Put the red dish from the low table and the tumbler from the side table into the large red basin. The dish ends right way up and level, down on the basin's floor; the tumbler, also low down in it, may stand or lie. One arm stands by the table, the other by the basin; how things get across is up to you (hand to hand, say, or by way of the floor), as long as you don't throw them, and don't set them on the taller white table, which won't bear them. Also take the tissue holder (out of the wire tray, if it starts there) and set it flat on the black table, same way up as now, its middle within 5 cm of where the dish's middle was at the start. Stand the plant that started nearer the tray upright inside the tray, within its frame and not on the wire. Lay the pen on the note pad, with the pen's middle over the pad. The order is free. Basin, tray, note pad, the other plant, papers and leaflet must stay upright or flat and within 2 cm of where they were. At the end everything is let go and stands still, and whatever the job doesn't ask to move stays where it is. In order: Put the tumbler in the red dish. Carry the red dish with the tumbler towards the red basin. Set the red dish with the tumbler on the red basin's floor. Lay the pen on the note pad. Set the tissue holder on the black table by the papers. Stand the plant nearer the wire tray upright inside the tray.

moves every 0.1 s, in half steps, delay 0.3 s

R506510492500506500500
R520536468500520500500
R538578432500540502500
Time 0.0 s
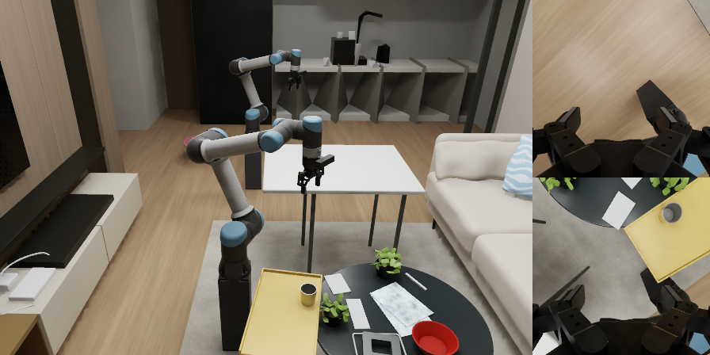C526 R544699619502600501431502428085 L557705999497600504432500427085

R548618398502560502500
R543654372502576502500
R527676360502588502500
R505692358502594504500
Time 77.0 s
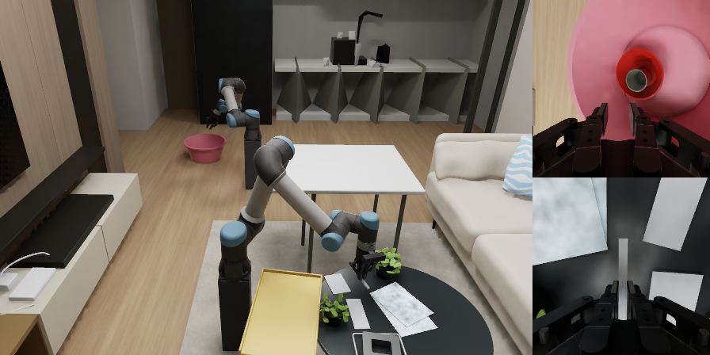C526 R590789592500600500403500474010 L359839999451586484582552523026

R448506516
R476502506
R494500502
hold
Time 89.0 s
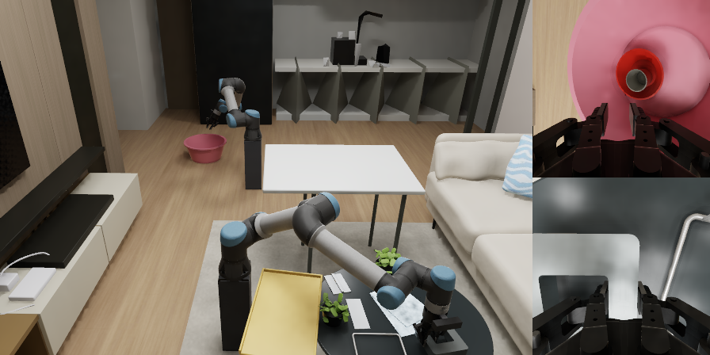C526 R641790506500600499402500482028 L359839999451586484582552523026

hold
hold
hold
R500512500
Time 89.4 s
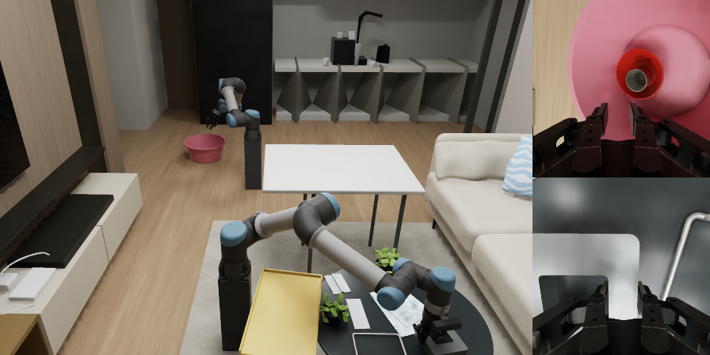C526 R641791506500600500402500482028 L359839999451586484582552523026

R500524500
R500522500
R500524500
R500528502
R498530502
R498520500
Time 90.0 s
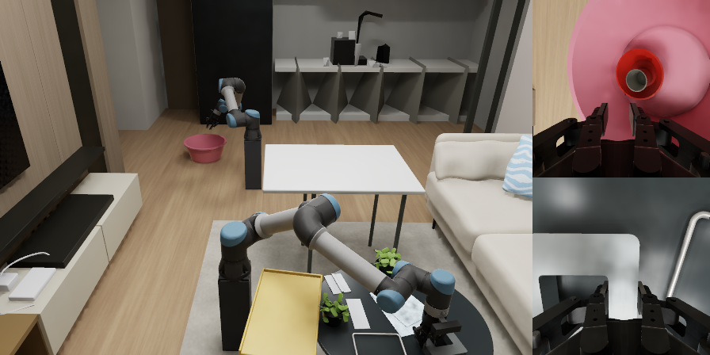C526 R641794506500600500402500482028 L359839999451586484582552523026

R500512500
R500508500
hold
R500502498500500500528
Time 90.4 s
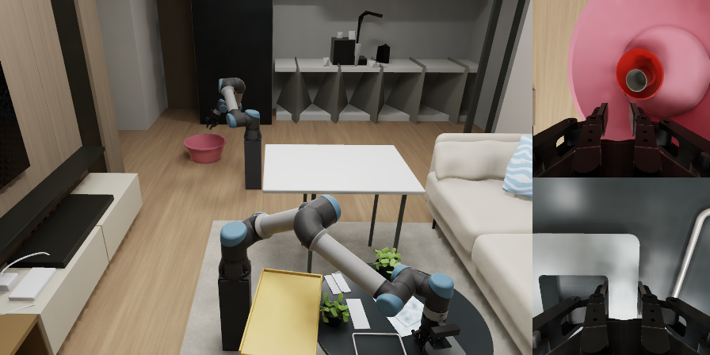C526 R641798506500600500402500482028 L359839999451586484582552523026

R500500498500500500528
R500500500500500500528
R498500500500500500519
R500488500500500500506
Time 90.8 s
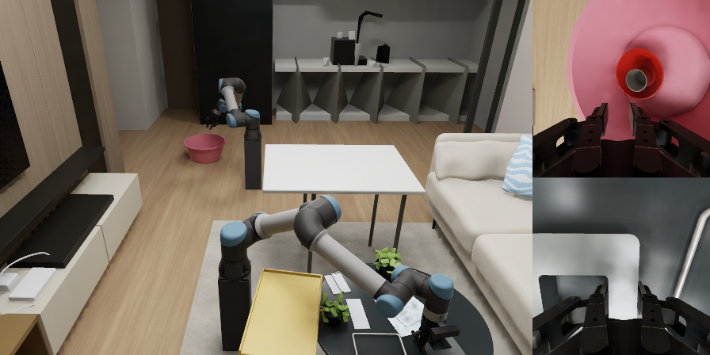C526 R641799506500600500402500482043 L359839999451586484582552523026

R500474498
R500462498
R500458500
R500468500
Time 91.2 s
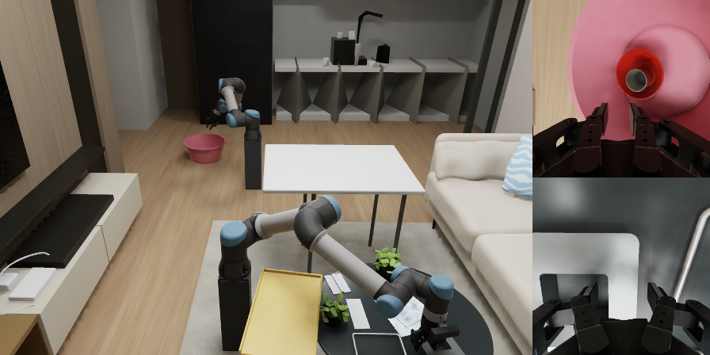C526 R641798506500600500402500482056 L359839999451586484582552523026

R502466498500500500529
R502462498500500500529
R502454498500500500528
R500458500500500498514
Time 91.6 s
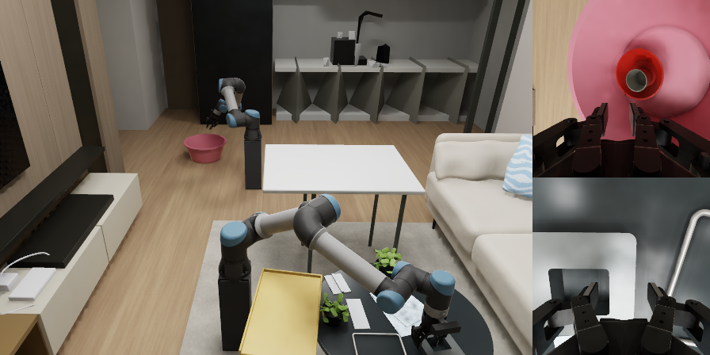C526 R640794506500600500402500482058 L359839999451586484582552523026

R500456500
R500458500
R500458498
R502456498
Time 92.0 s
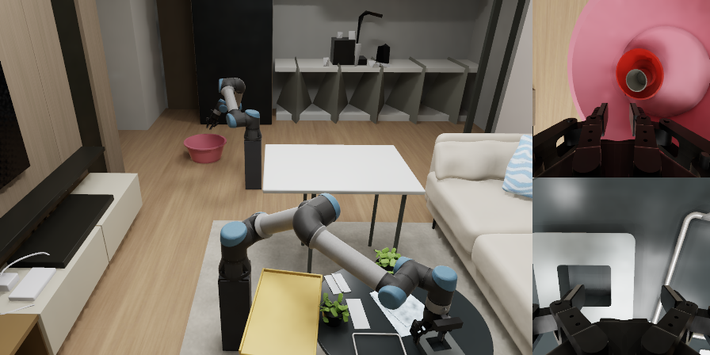C526 R641788506500600501402500482085 L359839999451586484582552523026

R500454498
R500454498
R500452498
R502456498
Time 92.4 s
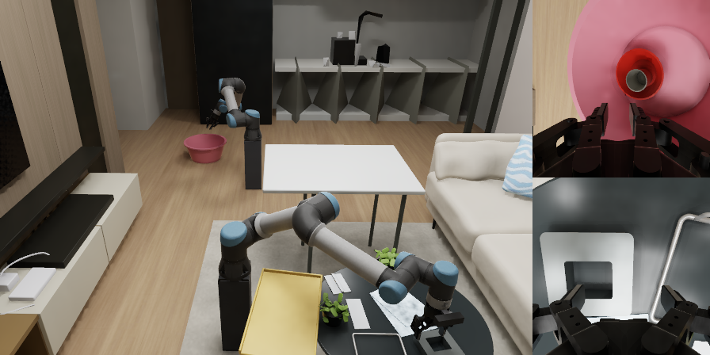C526 R641783506500600501402500482085 L359839999451586484582552523026

R500468500
R500480500
R500484500
R500486498
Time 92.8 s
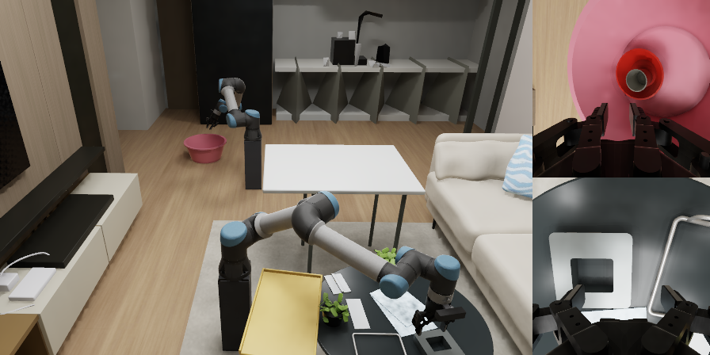C526 R641778506500600501402500482085 L359839999451586484582552523026

R500486500
R500488500
R500492500
R500496500
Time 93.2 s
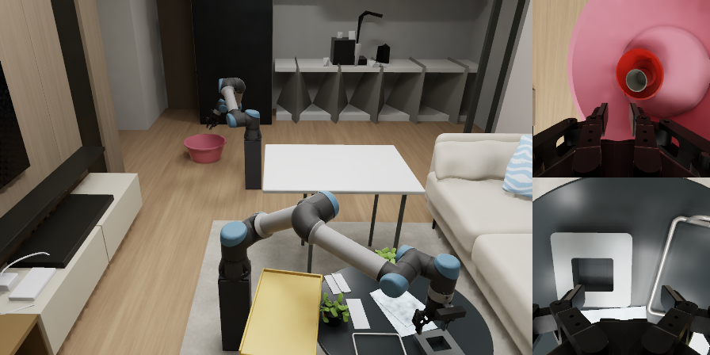C526 R641777506500600501402500482085 L359839999451586484582552523026

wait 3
R500500500
R496502504500504504500
R490508508500510506500
R482514514502518510500
R476524518502522512500
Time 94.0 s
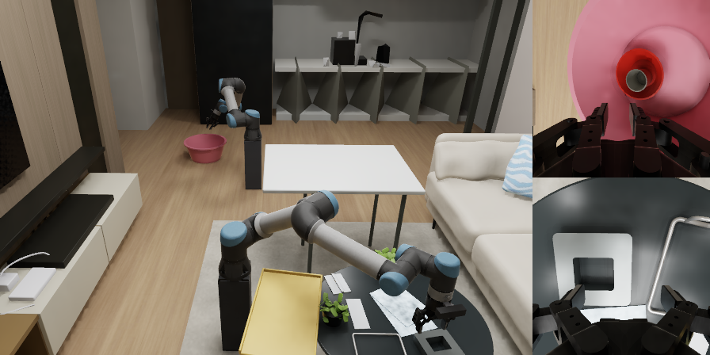C526 R640776506500600501402500482085 L359839999451586484582552523026

R472526522502528516500
R468530526500530518500
R462530530500536520500
R456534534500538522500
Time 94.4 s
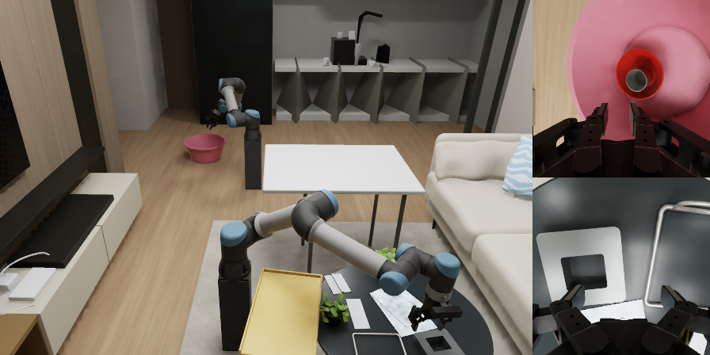C526 R636779509493600502400493496085 L359839999451586484582552523026

R452532538498542526500
R448530540496544528500
R444530540492546530500
R442530542490546530500
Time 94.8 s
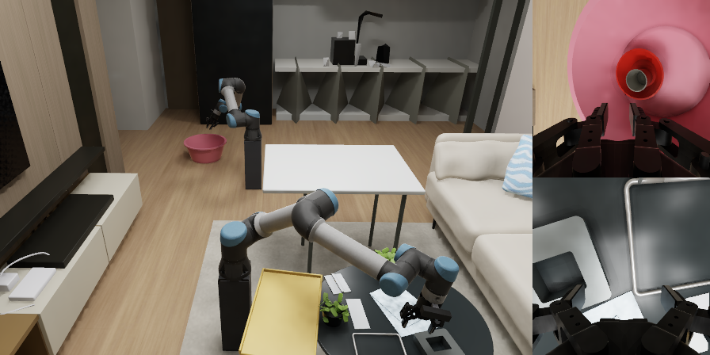C526 R629784515480598505404480520085 L359839999451586484582552523026

R440526542486546532500
R438522544484546534500
R436518542482544534500
R436516542478542534500
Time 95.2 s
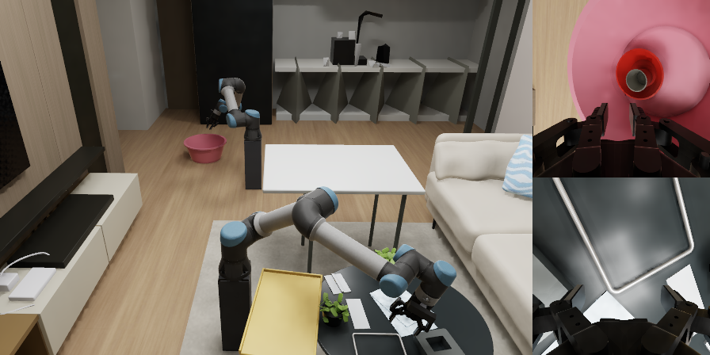C526 R618789522464593508420465548085 L359839999451586484582552523026

R436512540476542534500
R438510540474540536500
R438506538472538534500
R440506536470534534500
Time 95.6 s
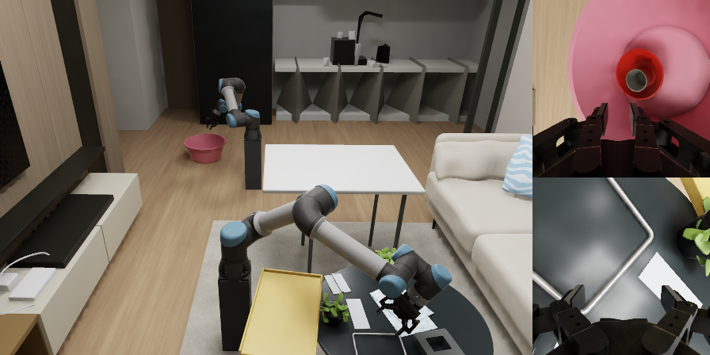C526 R607792530447584509446458572085 L359839999451586484582552523026

R442504534468530532500
R446502530468526530500
R448500528468524528500
R452498526470522526500
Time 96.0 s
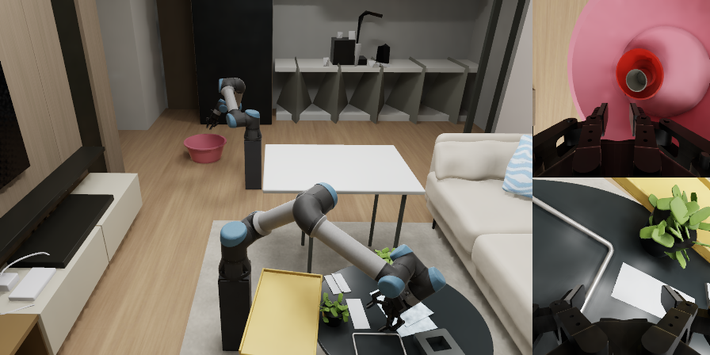C526 R596792536432573509473464589085 L359839999451586484582552523026

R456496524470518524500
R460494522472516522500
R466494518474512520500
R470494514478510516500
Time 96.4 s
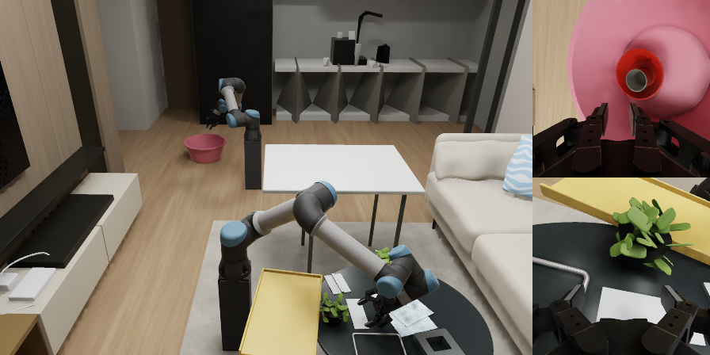C526 R587791541421561506492480598085 L359839999451586484582552523026

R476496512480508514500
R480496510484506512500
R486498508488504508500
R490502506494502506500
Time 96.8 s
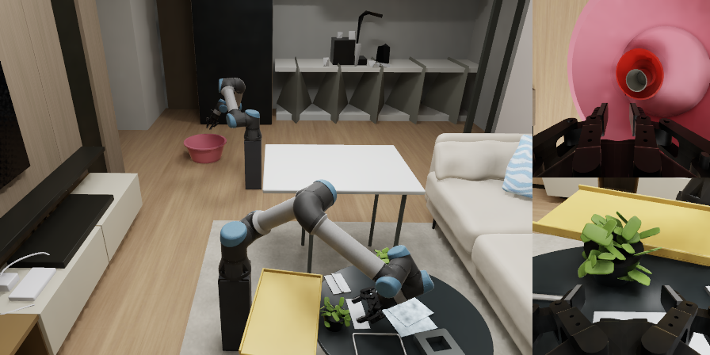C526 R581790543415553503500494600085 L359839999451586484582552523026

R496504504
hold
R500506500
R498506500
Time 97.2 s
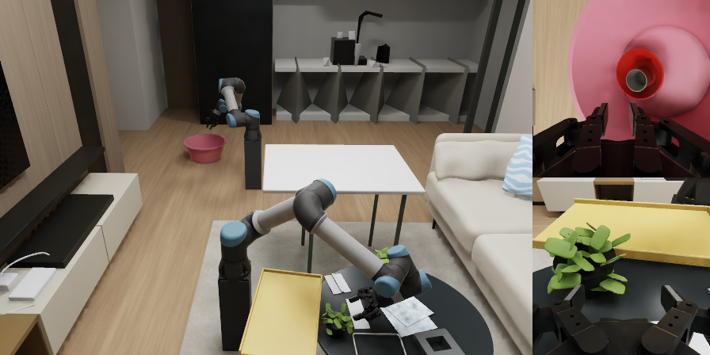C526 R579789545413550503503500600085 L359839999451586484582552523026

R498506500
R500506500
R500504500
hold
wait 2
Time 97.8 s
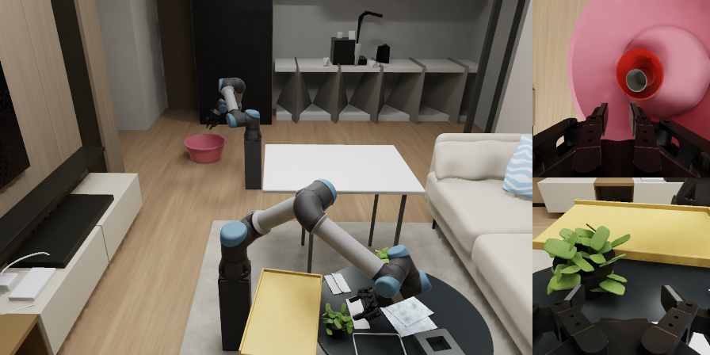C526 R579789545413550502503500600085 L359839999451586484582552523026

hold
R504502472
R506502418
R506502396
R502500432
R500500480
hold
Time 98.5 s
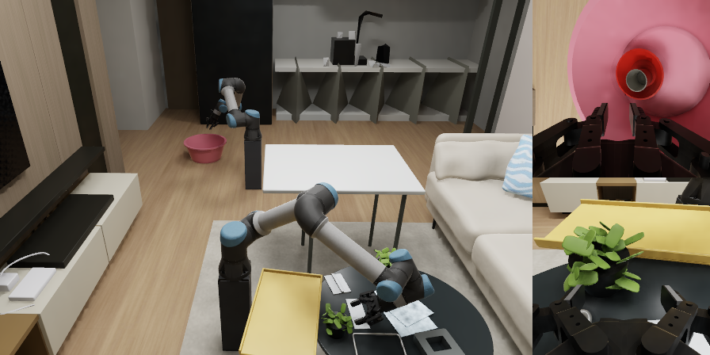C526 R580790533413550502503500600085 L359839999451586484582552523026

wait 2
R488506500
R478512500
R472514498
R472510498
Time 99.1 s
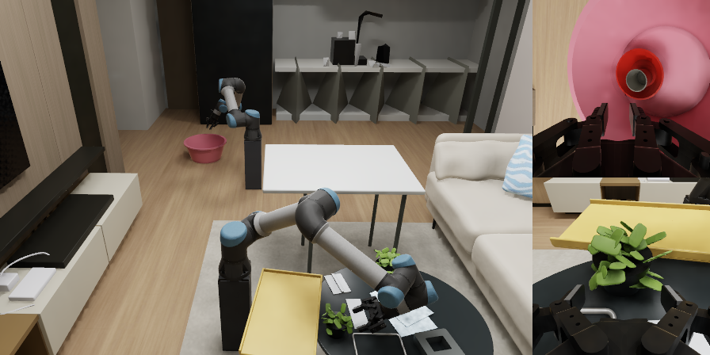C526 R579791531413549502503500600085 L359839999451586484582552523026

R472510498
R476506498
R476506498
R474506498
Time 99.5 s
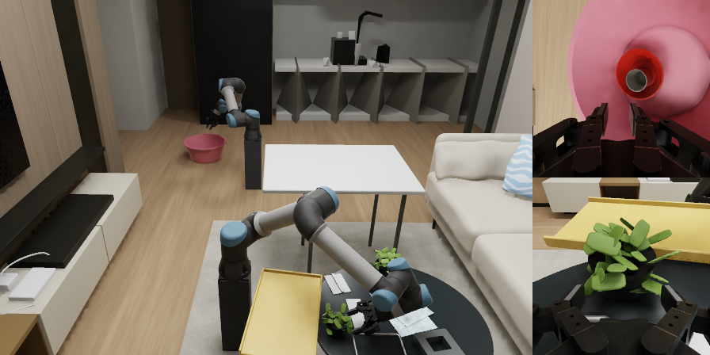C526 R574794531413549503503499600085 L359839999451586484582552523026

R472508498
R474506498
R474506498
R474506498
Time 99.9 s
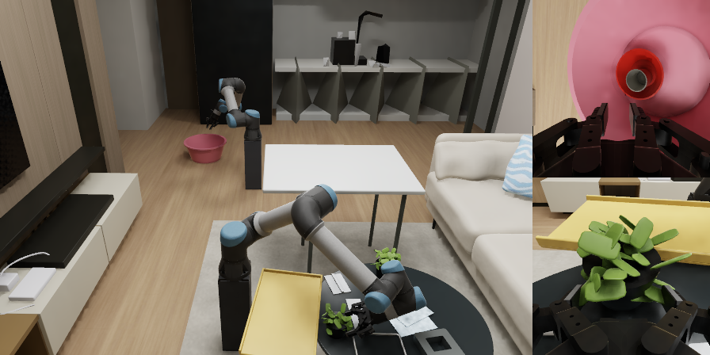C526 R569797531413549503503499600085 L359839999451586484582552523026

R474508496
R476506496
R482502498
R490498498
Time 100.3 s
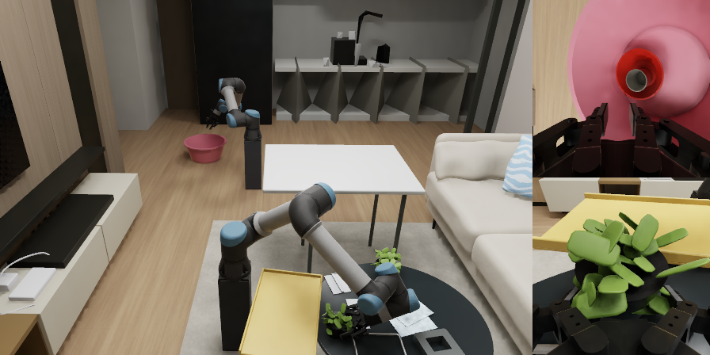C526 R564800531413549503503499600085 L359839999451586484582552523026

R494496498
R496494496
R498492496
R500492496
